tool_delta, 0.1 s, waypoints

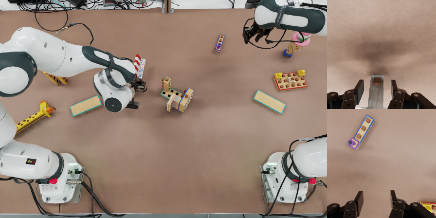R 419 833 666, -1 100 0, 98 1 22, 50. L -168 1011 549, 11 71 69, -99 0 16, 51. Camera 1038, -1 94 35, 100 1 0

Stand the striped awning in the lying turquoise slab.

R501500500499501500499 L502498508500499500501
